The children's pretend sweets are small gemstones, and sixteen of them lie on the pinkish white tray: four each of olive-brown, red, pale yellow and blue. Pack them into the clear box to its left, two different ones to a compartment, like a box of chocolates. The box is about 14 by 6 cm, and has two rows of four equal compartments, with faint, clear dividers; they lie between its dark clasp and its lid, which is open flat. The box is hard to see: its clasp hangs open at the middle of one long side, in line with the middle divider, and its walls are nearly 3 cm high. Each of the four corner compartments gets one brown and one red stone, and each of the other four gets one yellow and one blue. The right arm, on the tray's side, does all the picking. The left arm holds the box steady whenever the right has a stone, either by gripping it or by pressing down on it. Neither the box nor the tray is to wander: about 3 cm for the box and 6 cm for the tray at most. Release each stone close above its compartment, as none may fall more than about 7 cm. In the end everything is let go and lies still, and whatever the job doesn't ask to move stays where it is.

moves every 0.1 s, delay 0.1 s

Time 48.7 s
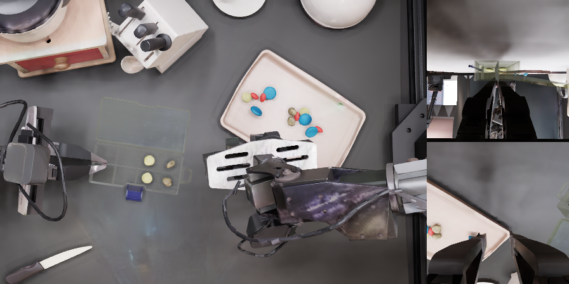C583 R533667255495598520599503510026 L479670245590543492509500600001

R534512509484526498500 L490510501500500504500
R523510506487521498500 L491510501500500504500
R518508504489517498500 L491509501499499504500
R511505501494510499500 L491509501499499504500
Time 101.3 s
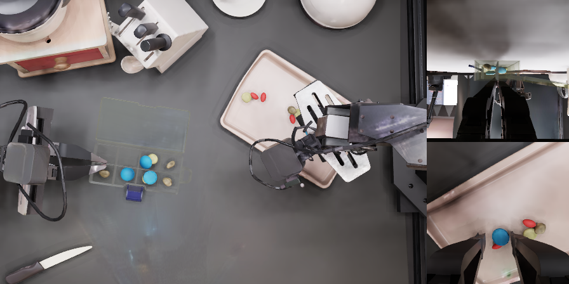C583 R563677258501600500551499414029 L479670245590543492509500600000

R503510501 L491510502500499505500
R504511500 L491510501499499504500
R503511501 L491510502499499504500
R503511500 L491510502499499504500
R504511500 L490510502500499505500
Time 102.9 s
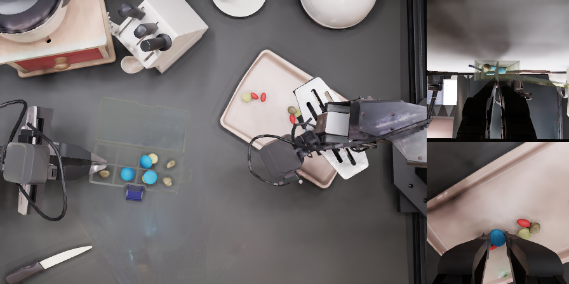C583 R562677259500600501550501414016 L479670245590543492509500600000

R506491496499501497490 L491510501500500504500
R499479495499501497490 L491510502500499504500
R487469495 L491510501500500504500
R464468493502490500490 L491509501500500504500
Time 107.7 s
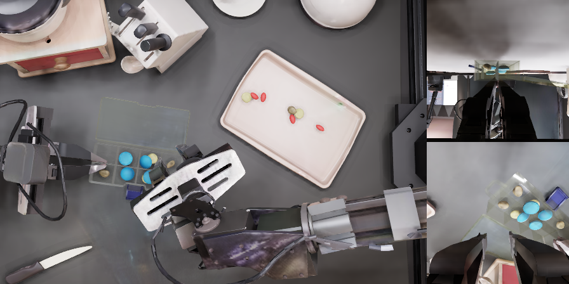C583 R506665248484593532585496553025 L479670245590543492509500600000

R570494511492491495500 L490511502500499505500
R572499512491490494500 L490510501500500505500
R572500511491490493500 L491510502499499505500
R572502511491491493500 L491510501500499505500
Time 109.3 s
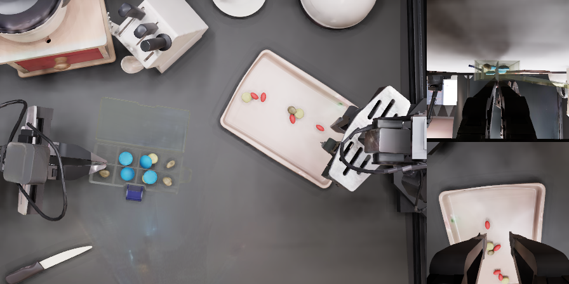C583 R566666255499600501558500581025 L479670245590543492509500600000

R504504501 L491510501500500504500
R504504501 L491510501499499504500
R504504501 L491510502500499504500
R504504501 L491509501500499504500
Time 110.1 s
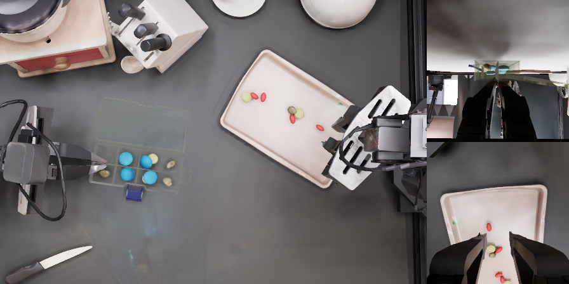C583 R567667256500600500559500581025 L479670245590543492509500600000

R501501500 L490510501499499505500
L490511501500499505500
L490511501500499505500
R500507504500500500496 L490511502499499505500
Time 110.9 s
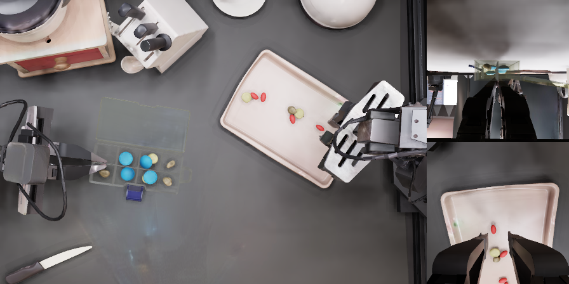C583 R567672258501600500558499581022 L479670245590543492509500600000

R501520503 L490511501499499505500
R501514500 L491510501499499504500
R501510500 L491510502499499504500
R501507500 L491510501500499504500
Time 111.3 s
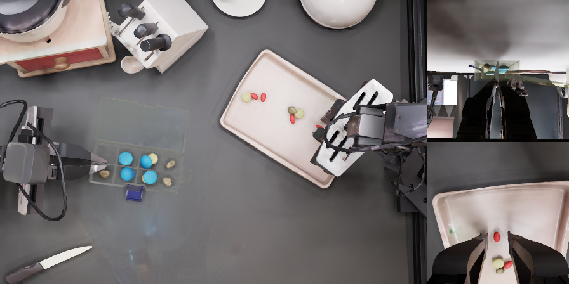C583 R566677260500600500559500581022 L479670245590543492509500600000

R501505500 L491510501500499504500
R502504500 L491509501499499504500
R502503500 L490510501499500505500
R502504500 L491510501500500505500
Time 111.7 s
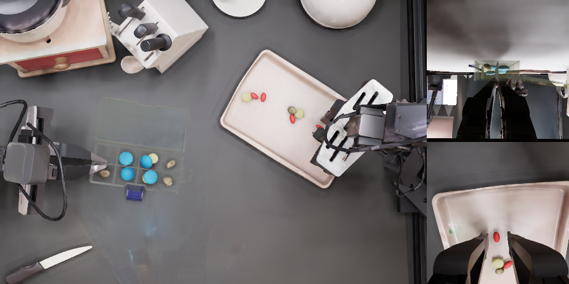C583 R566677260500600500558500581021 L479670245590543492509500600000

R502504500 L490511501500499505500
R502504500 L490511501500499505500
R502504500 L490510502499499505500
R502504500 L490510501499500505500
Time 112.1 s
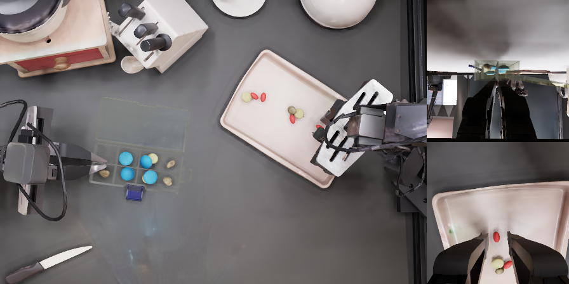C583 R566677260500600500558500581021 L479670245590543492509500600000

R501503500 L490510501499500505500
R502504500 L491510501500500504500
R502503500 L491510501500499504500
R502504500 L491511501499499505500
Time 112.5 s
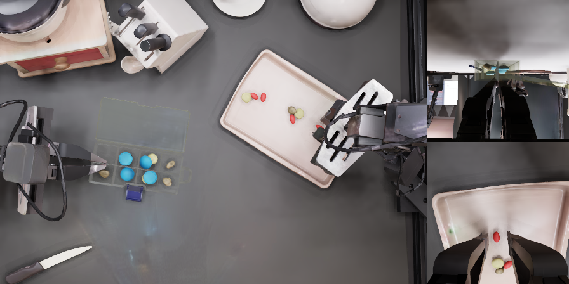C583 R566677260500600500558500581021 L479670245590543492509500600000

R502504500 L490510501499499505500
R502503501 L491510502499499504500
R501503500500500499479 L490511501500499505500
R502504500500500499479 L490510501500499505500
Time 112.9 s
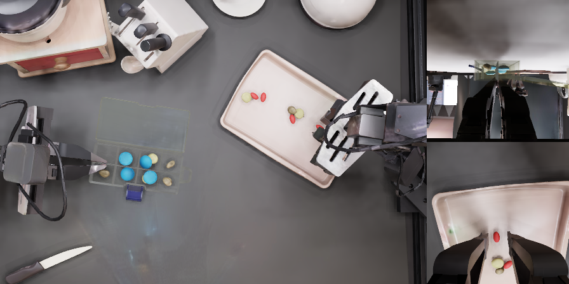C583 R566677259499600500558501581016 L479670245590543492509500600000

R504504502500500498490 L490510501499499505500
R504504502 L490511502500499505500
R504504502 L490511502500499505500
R503503502 L491510501499499504500
R503494502 L490511501499500504500
R505486502 L490510502500499504500
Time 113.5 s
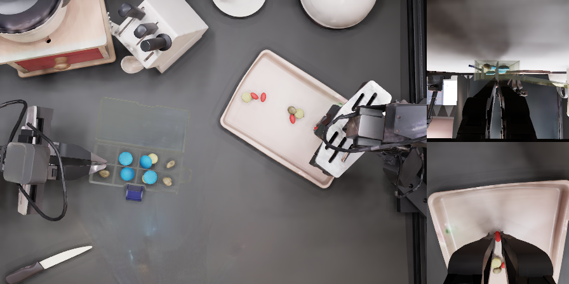C583 R566677259500600499558501581005 L479670245590543492509500600000

R495473498 L491509501500499504500
R482463495501501502496 L490511501500499505500
R462465487504504504496 L490510501499499505500
R445470480506506506496 L490511501500500505500
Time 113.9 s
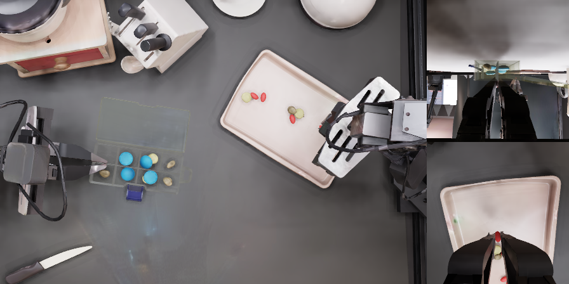C583 R564669259501600500561499580005 L479670245590543492509500600000

R433481474508508508496 L490511501500500505500
R429489473509509508496 L490511501499499505500
R426493472510510510496 L490510501499499505500
R425493472510511510496 L490511501500500505500
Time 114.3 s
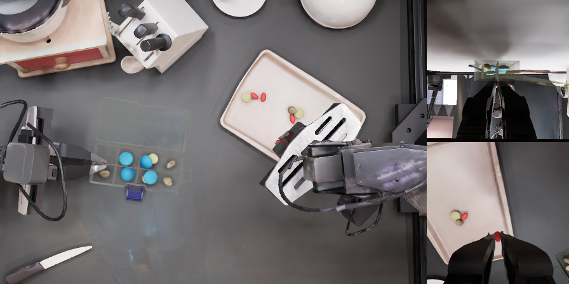C583 R542664252495599510571496571005 L479670245590543492509500600000

R425493472511511511496 L490510502500500505500
R426493472511511511496 L490511501500500505500
R436497475510511510496 L490511501499499505500
R444498478509510510496 L490511501499499505500
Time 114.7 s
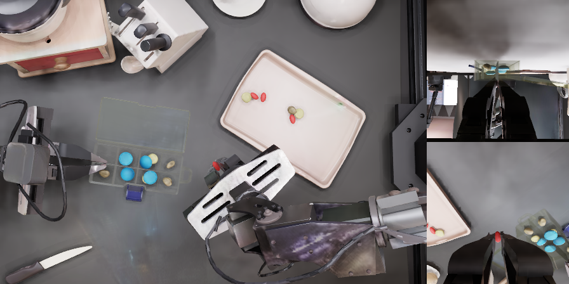C583 R518664243488596525582495558005 L479670245590543492509500600000

R458501483509509509496 L490511502499499505500
R469502487508508509496 L490510501500499505500
R479500490505505507496 L491510501499499505500
R483498491502501505496 L491510501499500504500
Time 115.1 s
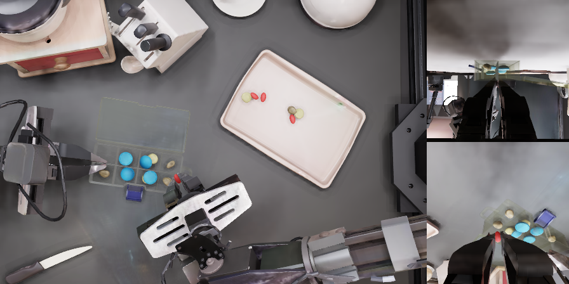C583 R505668239485592536588496546005 L479670245590543492509500600000

R489494493501500504496 L490511502500499505500
R492492494500500504496 L491510502499499504500
R494490494500499503496 L491511501499499505500
R494490494499499503496 L490510502499499505500
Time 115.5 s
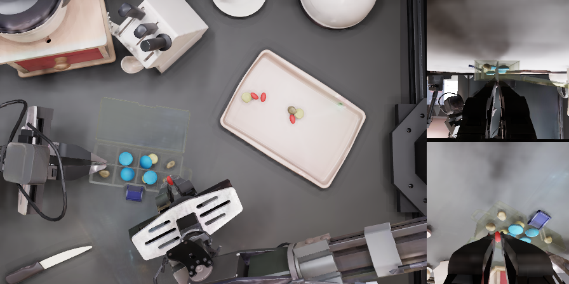C583 R503669239485591538589496545005 L479670245590543492509500600000

R495490494499499503496 L490510501500499505500
R495490494499499503496 L491510501500499504500
R495490494500499503496 L491510501499499504500
R495490494500499503496 L490510501499499504500
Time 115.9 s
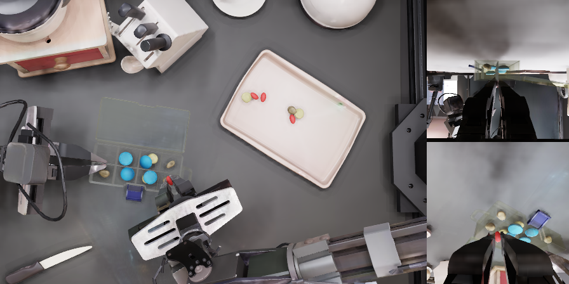C583 R503669239485591538589496545005 L479670245590543492509500600000

R495490494499499503496 L490511502499499505500
R495490494499498503496 L491510502499499505500
R495489494499498503496 L491510501500500504500
R495489495499499503496 L490510501500500505500
R495489495499499503496 L490510501500499505500
R495489494499499504515 L490511501499499505500
R495490494500499504515 L491510502499499504500
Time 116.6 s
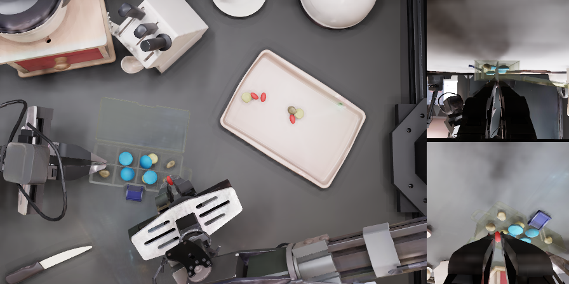C583 R503669239485591538589496545006 L479670245590543492509500600000

R495489495499499503512 L490510502499499504500
R496490495499499503500 L491509501500500504500
R496490494499499503500 L490510501500500505500
R495489495499499503500 L490510501499499505500
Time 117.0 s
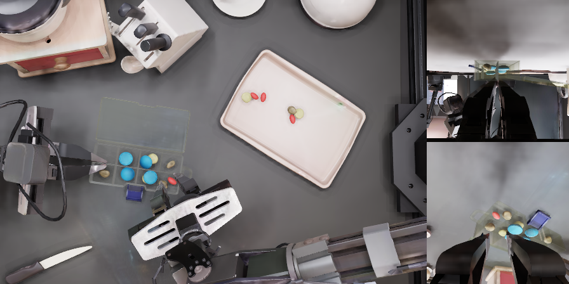C583 R503669239485591538589496545019 L479670245590543492509500600000

R496490494500499503500 L491510502499499505500
R502485499499497503500 L491510501499499504500
R510480505498496502500 L490511501499499505500
R522474514495493500500 L490510501500500505500
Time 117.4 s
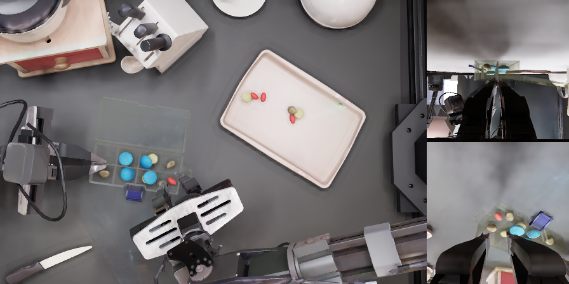C583 R504669239485591538589495546019 L479670245590543492509500600000

R529471521493489498500 L491510502500499504500
R539476530491487497500 L490511501499499505500
R546483534490486495500 L491510501499499504500
R549489535489485494500 L490510501499499505500
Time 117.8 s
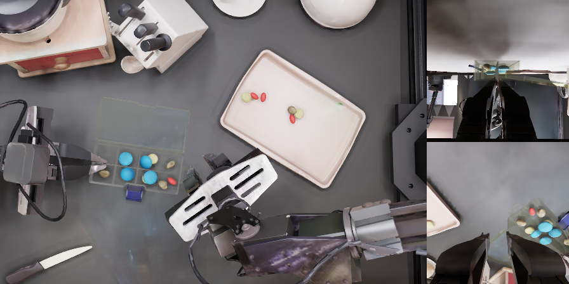C583 R516664247487595529580493559019 L479670245590543492509500600000

R550492535488484494500 L490511502500499505500
R546497531488484494500 L491510502500499505500
R540500527489485494500 L491510502499499504500
R530503518490486494500 L491510501499499504500
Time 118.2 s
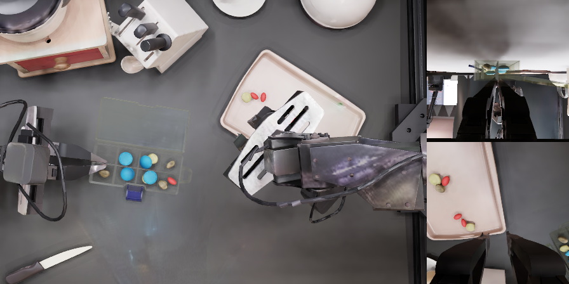C583 R534664259493599513565495576019 L479670245590543492509500600000

R523504513491487494500 L490511502499499505500
R516503508493490495500 L491509502500499504500
R511501506494493496500 L490510501500499505500
R505499503497496499500 L491510501499499505500
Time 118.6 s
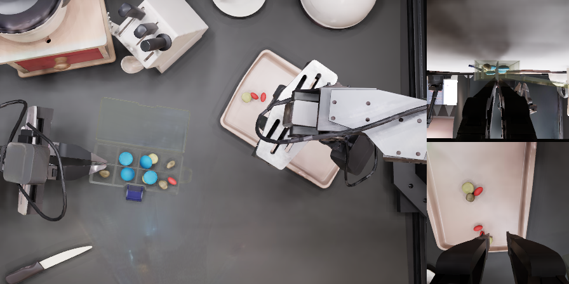C583 R542666264500600502551498586019 L479670245590543492509500600000

R502498501 L491511502499499505500
R500497499 L491510502500499504500
R499497499 L490511502500499505500
R500497500 L490510501499500504500
R500497499 L491510502500500504500
R500497500 L490510501499499505500
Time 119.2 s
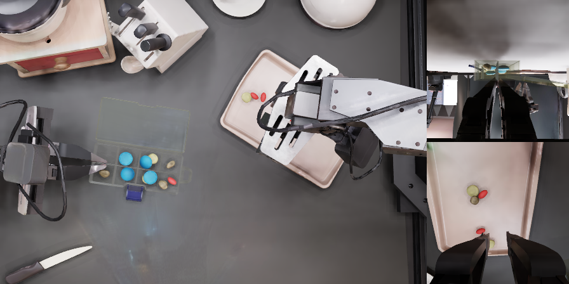C583 R543666264501600500550499587019 L479670245590543492509500600000

R499497500 L490510501499499505500
R499497500 L490511501499499505500
R500497499 L490511502499499505500
R499497500 L490511501499499505500
R499497500 L490511501499499505500
R499497500 L490511501500499505500
R499497500 L491510501500499505500
R499497500 L490511501499499505500
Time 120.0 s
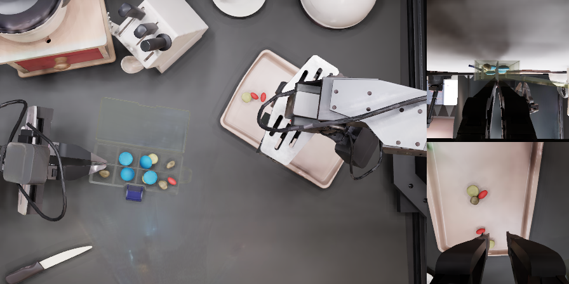C583 R543666264501600500550499587019 L479670245590543492509500600000

R499497500 L491510502499499505500
R499497500 L490511501499499505500
R499501504500500501509 L491510502499499504500
R499504510500500501509 L491510501500499504500
R500511517500500500506 L490511501499499505500
